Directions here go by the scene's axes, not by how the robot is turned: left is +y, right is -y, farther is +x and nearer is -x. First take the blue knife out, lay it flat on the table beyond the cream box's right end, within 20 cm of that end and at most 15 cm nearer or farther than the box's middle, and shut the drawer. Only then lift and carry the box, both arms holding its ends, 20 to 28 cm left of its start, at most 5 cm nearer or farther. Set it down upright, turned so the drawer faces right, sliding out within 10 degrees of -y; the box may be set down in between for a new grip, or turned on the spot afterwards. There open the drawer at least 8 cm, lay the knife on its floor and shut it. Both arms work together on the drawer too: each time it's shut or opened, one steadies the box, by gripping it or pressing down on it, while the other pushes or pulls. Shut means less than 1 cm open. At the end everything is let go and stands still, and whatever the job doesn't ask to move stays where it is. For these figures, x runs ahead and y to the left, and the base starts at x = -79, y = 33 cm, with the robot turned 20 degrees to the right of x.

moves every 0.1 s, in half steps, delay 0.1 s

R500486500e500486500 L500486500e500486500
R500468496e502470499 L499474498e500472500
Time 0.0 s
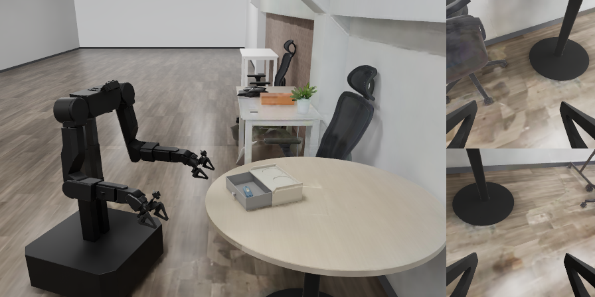C520 R435728634574555462464485408099e324701670 L486724764582552479467513406099e376701809

R500454496e502458499 L500460500e500458500
R500444496e502446499 L499450498e500448500
R501436497e502438499 L499442498e500438500
R501428497e502430499 L499434498e500432500
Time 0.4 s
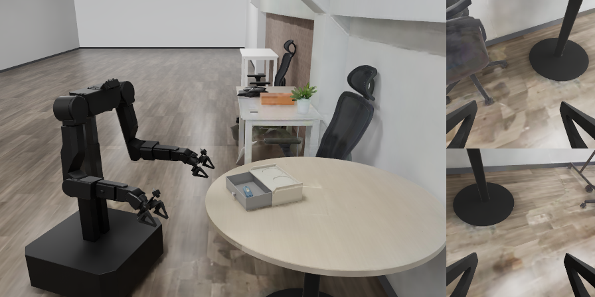C520 R435725634574556462464485408099e324699670 L486722764582553479467513406099e376699809

R503420497e502424499 L500424500e500424500
R503414497e500416500 L502418499e500416500
R502414495e500408500 L503418501e500408500
R504412492e501400502 L502420499e499400498
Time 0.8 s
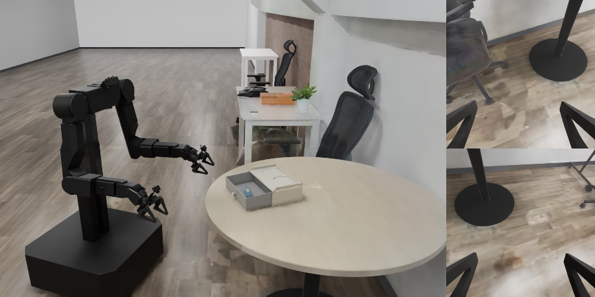C520 R435720635573556462464485408099e324696669 L485716764582553479468513406099e377696809

R504412492e501392502 L503420497e498394494
R504412492e501384504 L503418497e497386492
R502412493e500378506 L503416497e497378491
R503410490e502370510 L506414498e495370491
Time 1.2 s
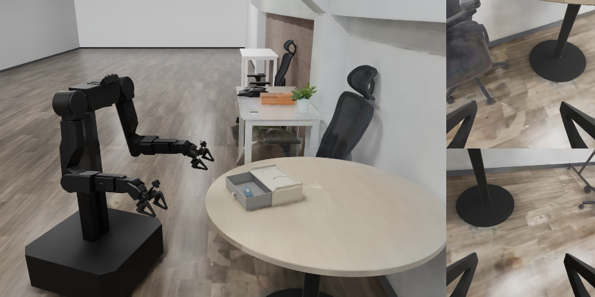C520 R435714635573557462464485408099e323693668 L485710764582554479468513406099e377693810

R504424492e503378514 L505430496e493378488
R505438492e504384516 L505444496e491384486
R504434492e504376516 L501442497e490378484
R501440491e504382516 L499448498e490384484
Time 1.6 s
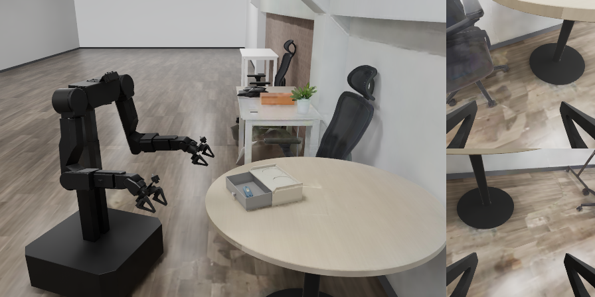C520 R435708635574556462464485408099e323689668 L486704764582552479468513406099e378689810

R504432492e504374516 L501440497e490376484
R502440493e504380516 L501448497e490382484
R504430492e504372516 L501438497e490374484
R504436492e504378516 L501446497e490380484
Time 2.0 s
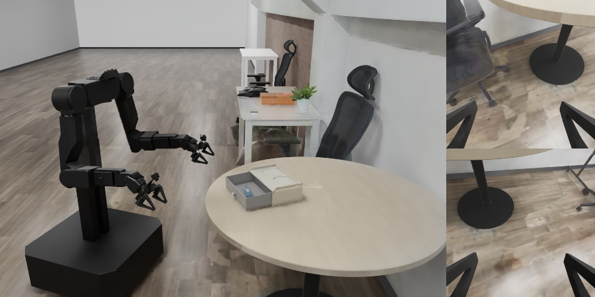C520 R435706635573556462464485408099e323686668 L485701764582553479468513406099e378686810

R504442492e504384516 L503450497e490386484
R504434492e504376516 L501444497e490378484
R502442493e504382516 L500450500e490384484
R504434492e504374516 L501442497e490376484
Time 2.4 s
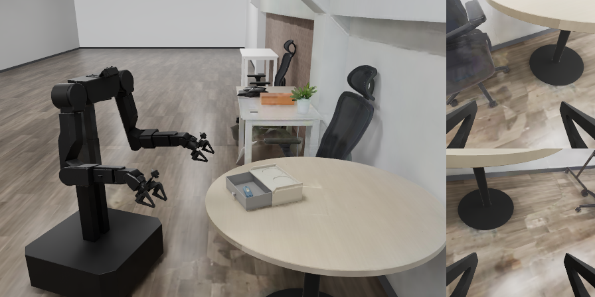C520 R435702635574556462464485408099e323683668 L486698764582552479468513406099e378683810

R502440493e504380516 L502448499e490382484
R504432492e504372516 L501440497e490374484
R504438492e504378516 L501446497e490380484
R504442492e504384516 L503450497e490386484
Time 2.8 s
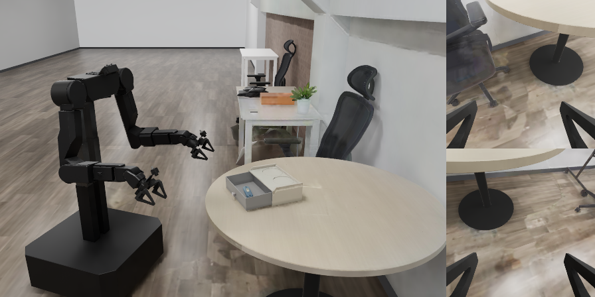C520 R435700635573556462464485408099e323680668 L485695764582553479468513406099e378680810

R504434492e504376516 L501444497e490378484
R501440491e504382516 L499450498e490384484
R504432492e504374516 L501442497e490376484
R501440491e504380516 L501448497e490380484
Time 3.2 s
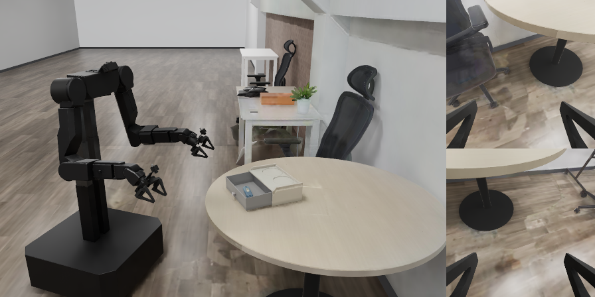C520 R435696635573556462464485408099e323677668 L485692764582553479468513406099e378677810

R504430492e504372516 L501440497e490374484
R504438492e504378516 L501446497e490380484
R504442492e504384516 L501450497e490386484
R504436492e504376516 L501444497e490378484
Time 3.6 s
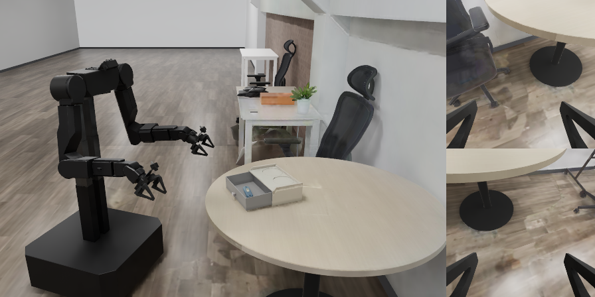C520 R435693635573556462464485408099e323674668 L485689764582553479468513406099e378674810

R501442491e504382516 L502450499e490382484
R504432492e504374516 L501442497e490376484
R501440491e504380516 L502448499e490382484
R503430490e504372516 L501440497e490374484
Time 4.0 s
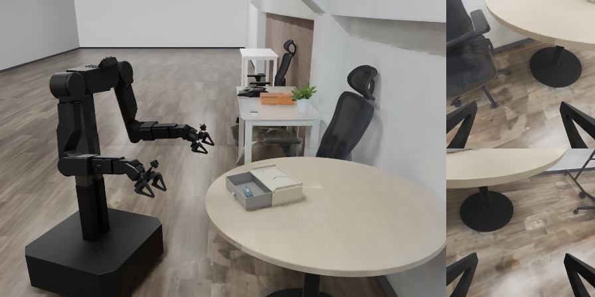C520 R435690635573556462464485408099e323671668 L485686764582553479468513406099e378671810

R503438490e504378516 L502446499e490380484
R503442490e504384516 L501452497e490386484
R503436490e504376516 L501444497e490378484
R501442491e504382516 L499450498e490384484
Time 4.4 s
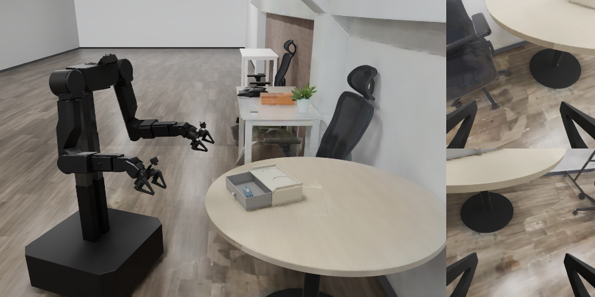C520 R435687635574556462464485408099e323668668 L486683764583552479468513406099e378668810

R503434490e504374516 L501442497e490376484
R501440491e504380516 L501448497e490382484
R504432492e504372516 L501440497e490374484
R503438490e504378516 L501446497e490380484
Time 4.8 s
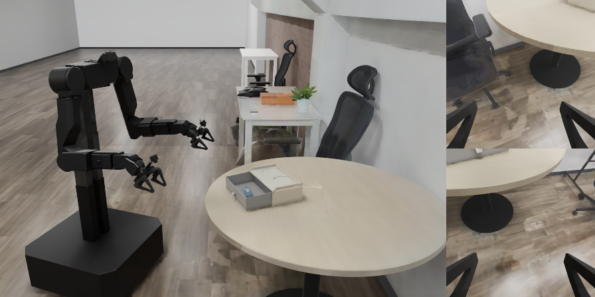C520 R435684635573556462464485408099e323665668 L485680764582553479468513406099e378665810

R504442492e504384516 L503450497e490386484
R503436490e504376516 L501444497e490378484
R501442491e504382516 L502450499e490384484
R503432490e504374516 L501442497e490376484
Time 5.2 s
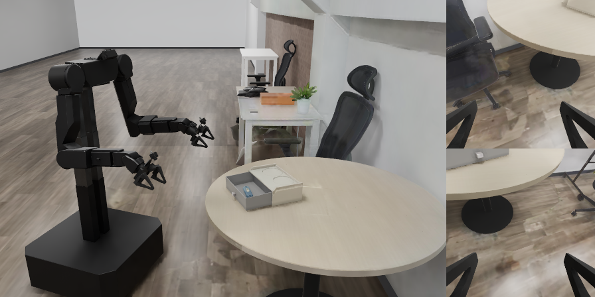C520 R435681635574556462464485408099e323662668 L486677764582552479468513406099e378662810

R501440491e504380516 L502448499e490382484
R503432490e504372516 L501438497e490374484
R503438490e504378516 L501446497e490380484
R503442490e504384516 L503452497e490386484
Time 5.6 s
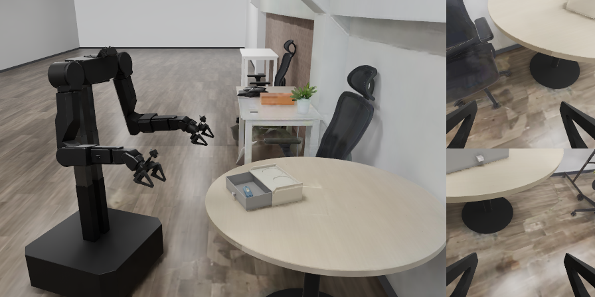C520 R435678635573556462464485408099e323659668 L485674764582553479468513406099e378659810

R503450490e504390516 L501458497e490392484
R501456491e504396516 L500464500e490396484
R499462492e504402516 L499470498e490404484
R500462494e504408516 L498472501e491408486
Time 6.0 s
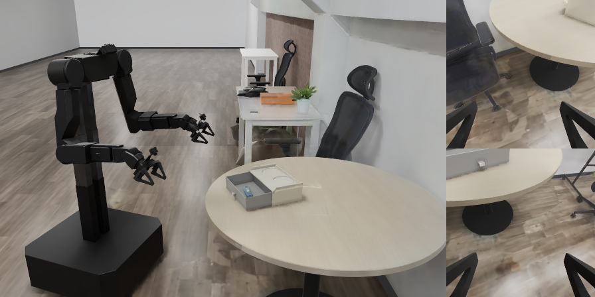C520 R435676635574555462464485408099e323656668 L486672764583552479468513406099e378656810

R500464494e504414516 L498470501e491414486
R500464496e503420514 L499468498e491420486
R502466499e503426514 L499470496e491426486
R503466501e503432514 L497468499e491432488
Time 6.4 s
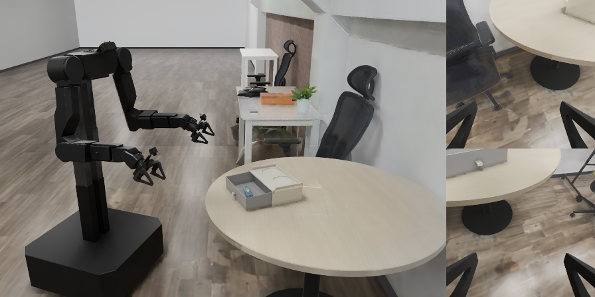C520 R435676633574555462464484408099e323653668 L486672764583552479467514407099e378654810

R501466504e503438514 L498468501e493436492
R501466504e502442510 L499468503e494442496
R501466502e502448506 L498472501e494448496
R500468500e501454504 L498470501e496454495
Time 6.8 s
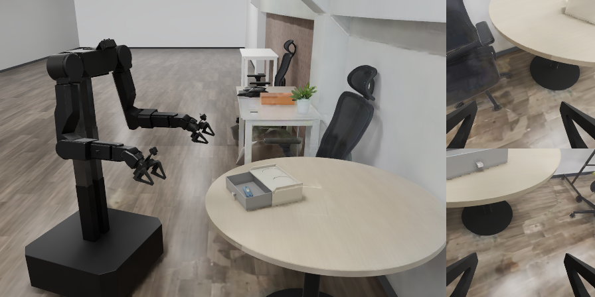C520 R435676634574555462464485408099e323651669 L486672764583552479467514406099e377651809

R501468502e501458504 L498468501e497458499
R500468500e501464502 L500468500e498464501
R500474500e499470503 L500474500e500470500
R500478500e501476502 L500480500e498476501
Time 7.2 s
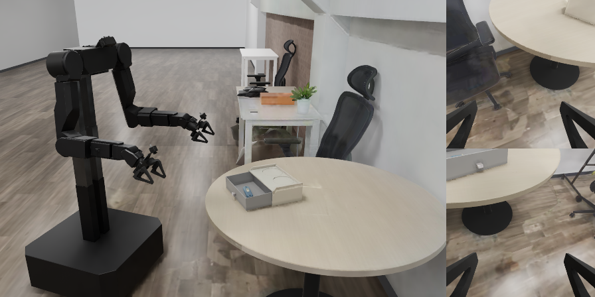C520 R435674634574556462464485408099e324648669 L486670764582553479467513406099e377648809

R500486500e501482502 L500486500
R501492502 L500492500
R501496502
hold
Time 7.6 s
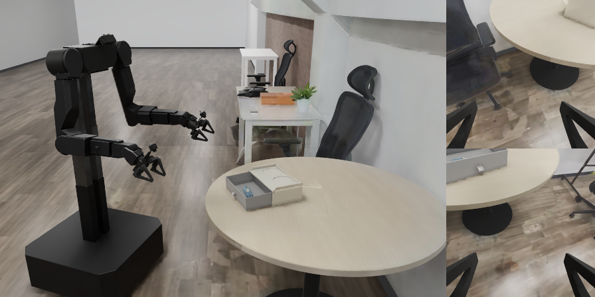C520 R435672634574556462464485408099e324646669 L486668764582553479467513406099e377646809

hold
R499498503500496500460 L493498498500504500460
R497496503501494502460 L486496497501506502460
R492496501501492504467 L470492494502512506460
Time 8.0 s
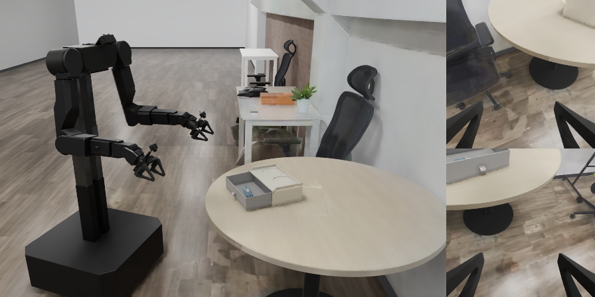C520 R435672634574556463465485407075e323646669 L485669763582554478466514407074e376646809

R490492502501490504488 L461482487503518508470
R480490499498484507500 L448476487507524506486
R472492504499476509500 L439472484507528508500
R470496498499482509500 L452476486506522504500
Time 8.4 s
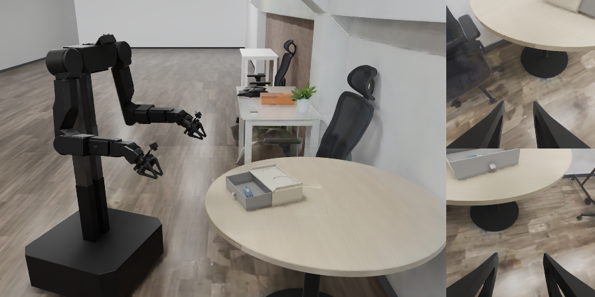C520 R435671637575559471475486404051e322645666 L475669760573561470453513413034e373646814

R469498503498480511500 L454474485505522502500
R472494517500472513500 L441476479507528508500
R472494506497478510500 L450478486507524506500
R469496503497478510500 L452478486506524504500
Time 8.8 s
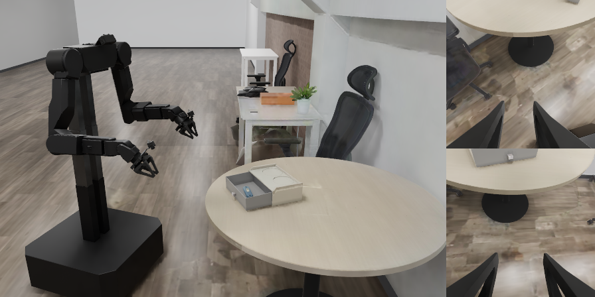C520 R430670638575564483490485402051e317642659 L464667757563568462439513422034e370644820

R468498516500472513500 L440478482509528507500
R470498505498478511500 L447480483508522505500
R472496504496478512500 L449478483508524504500
R469496515499472513500 L438480476509530507500
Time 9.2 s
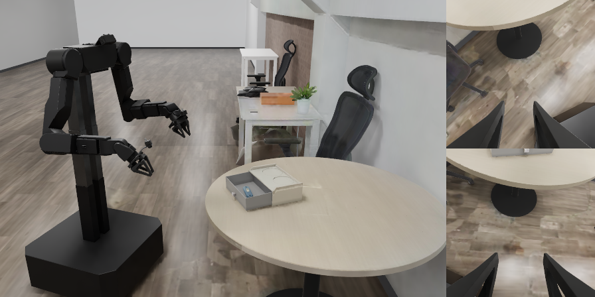C520 R426670641572569495507485401051e314638652 L453665754552574457427513433034e369642825

R474492510497476510500 L448482485508524505500
R473492501495478510500 L447480483507522506500
R473492512496472512500 L436480481511528507500
R479490506495478510500 L445482484508524504500
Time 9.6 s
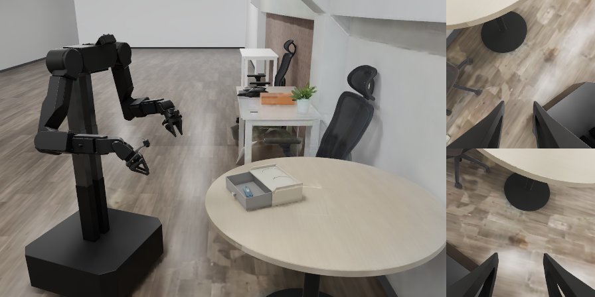C520 R421670644566575507525486404051e312634646 L442663751540580455416512447034e369641828

R480486503495478508500 L444482482508524504500
R481482511495472508500 L434484482511528507500
R486482503495478508500 L444482482508524504500
R487480500492478507500 L445482484510524503500
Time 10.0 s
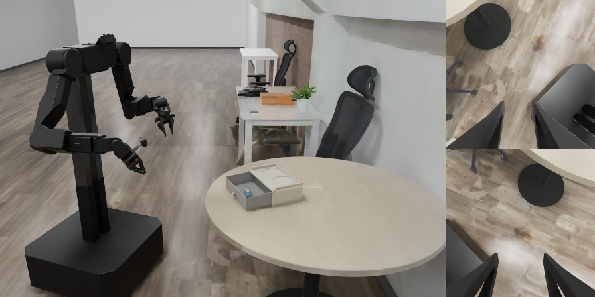C520 R416670647558580515541487410051e311630640 L430661748529585456408511462034e371640830

R482482509493472509500 L434484482513530506500e535482519
R482484504495476508500 L446480480508526504500e540480522
R485482499492478507500 L452478486511524500500
R481482505493474509500 L440478482511528502500
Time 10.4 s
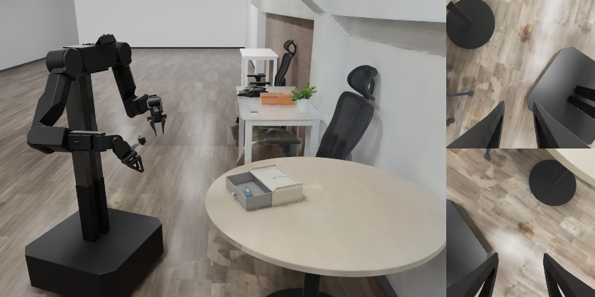C520 R412669649549584521556488418051e312625635 L418660745518590460403509478034e375638832

R484484504494478507500 L444478476505526502500e547484506
R482482502490474508500 L451478476506522500500e559480504
R474484510489468510500 L446480488513528500500
R473480508489466510500 L455482487507522502500
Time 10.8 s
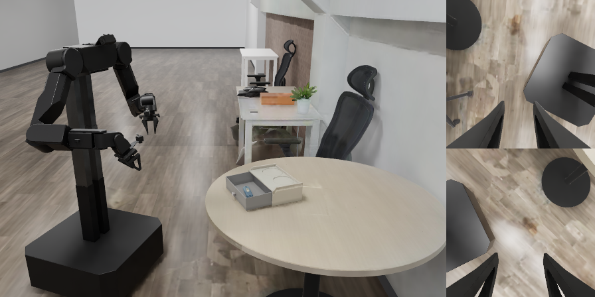C520 R407668652539589526571490430051e314621631 L407657742509594466400507493034e382636832

R471480508489466510500 L476488494504514499500e560472508
R471482508486464509500 L490492502504510499500
R470482511486464509500 L489494500504508499500
R472480510484466510500 L491492499e543476506
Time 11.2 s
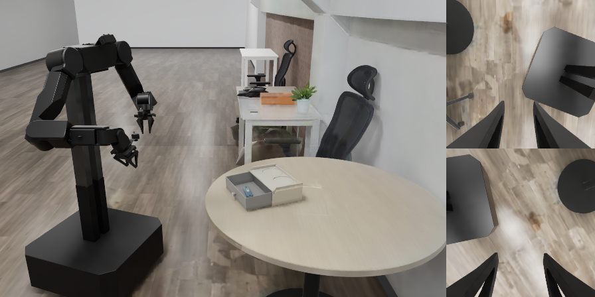C520 R401667655524593527586492450051e317616626 L402656740506595468400506501034e391633832

R472480510484466508500 L499492503e547470512
R471482513486464507500 L505494509501506497500
R466482512486464507500 L500496504
R467482510485464506500 L500498504
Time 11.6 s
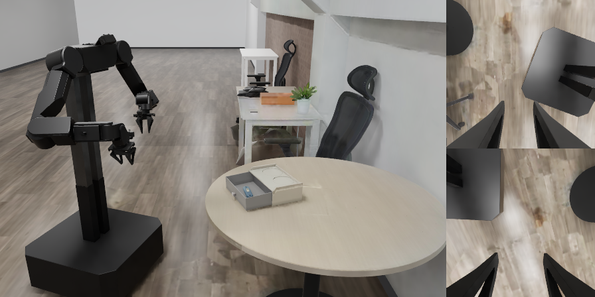C520 R395666659512597522596494473051e321612622 L401656739506595468400507502034e397630832

R467482510485464506500 L500498504e544468509
R472498510485470506500e521462475 L501496502e552464509
R477508506488476502500e517468481 L505496507503504497500
R477512496488480502500 L496498500
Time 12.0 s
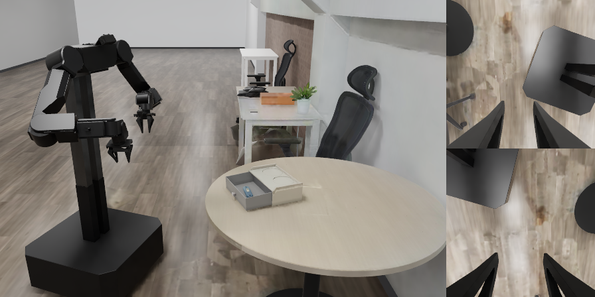C520 R389666662504599515600496496051e325609620 L402655740506595469400508504034e402626833

R486504497494490502500 L493500498e530478502
R493506498 L495500498e539472501
R495508498e505486492 L504498505
R494512496e505484492 L505498502
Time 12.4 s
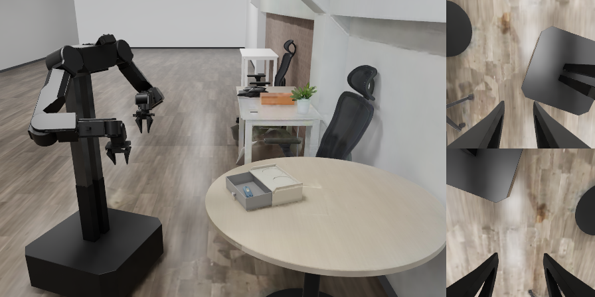C520 R388668663503599512600496502051e326608619 L401655740505595468400507504034e405624833

R492512490494496502500
R496508484 Le536472500
R496510489 Le540468500
R495508491 L504498505
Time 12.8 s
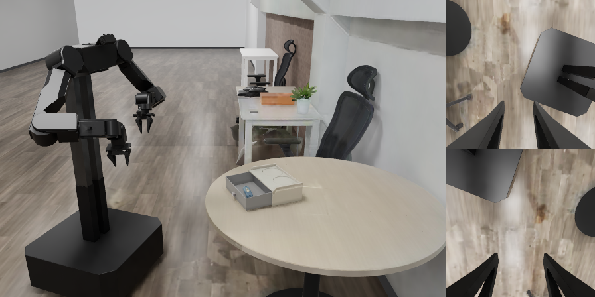C520 R388670663504599511600496503051e327607619 L401655740505595468400506503034e408622833

R493506494e502486493 L496500500
R494502496e504486492 L496500500
R492500490 L496502500
R499494485
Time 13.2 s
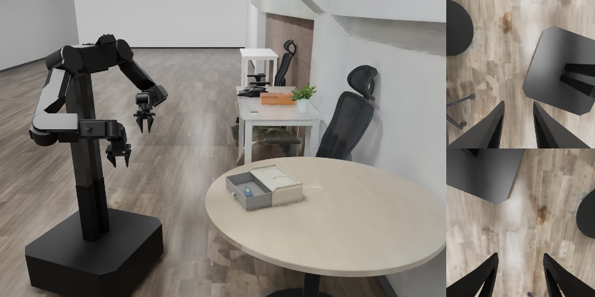C520 R387672664503599512600497503051e328607619 L401655740506595468400507503034e410621833

R499494485
R498496488 L503498501
R497498492 L504496500
L504496499
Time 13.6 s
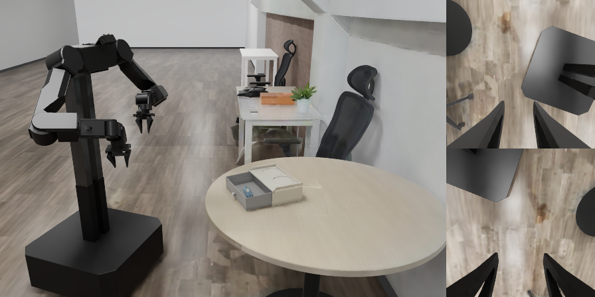C520 R387671662503599511600497503051e327606618 L401656740505595468400506503034e410621833

L502498499
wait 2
B505500501
B510500502
B515500503
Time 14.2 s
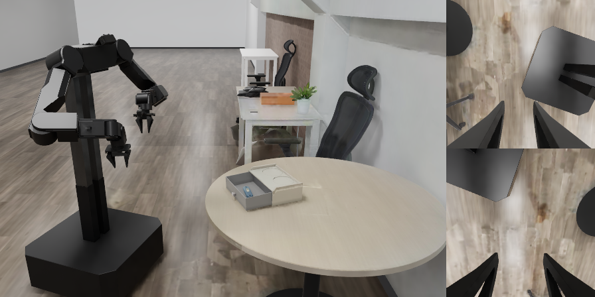C520 R387671662503599510600497503051e328606618 L401655740505595468400507503034e411620833

B519499503
B521499504
B521499505
B521499505
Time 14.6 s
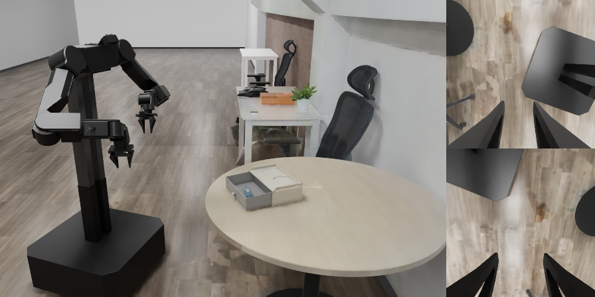C520 R391671661503599510600497504051e332606617 L405655739505595468400507503034e414620832

B521499505
B521498504
B520498504
B520498504
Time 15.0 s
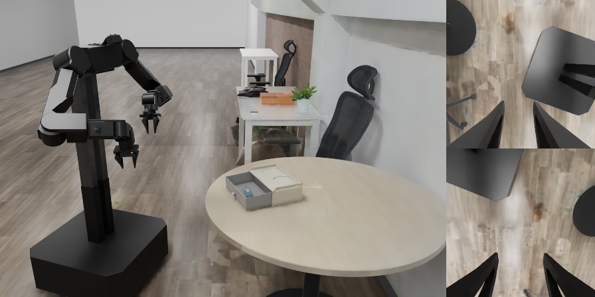C520 R397671660503599510600497505051e338606615 L410655738506595469400507502034e418620831

B520498504
B521498505
B521498505
B521498504
